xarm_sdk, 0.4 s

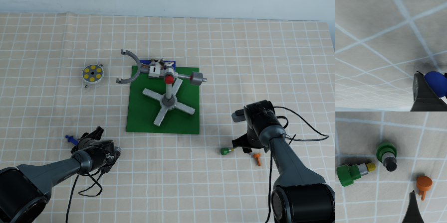R 289 -318 60, -13 -24 -96, 18 -96 22, 41. L 295 238 22, 31 54 -78, -87 50 0, 25. Camera 32 -47 927, 40 1 -92, 3 -100 0
right.set_servo_cartesian([288.9, -317.5, 60.1, 167.4, 9.7, 8.5])
right.set_gripper_position(350)
left.set_servo_cartesian([295.2, 238.5, 21.9, -179.9, 38.8, -119.8])
left.set_gripper_position(215)

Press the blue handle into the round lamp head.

right.set_servo_cartesian([288.7, -317.5, 60.0, 167.4, 9.7, 8.5])
right.set_gripper_position(355)
left.set_servo_cartesian([296.7, 240.3, 53.0, -179.9, 40.0, -120.0])
left.set_gripper_position(1)
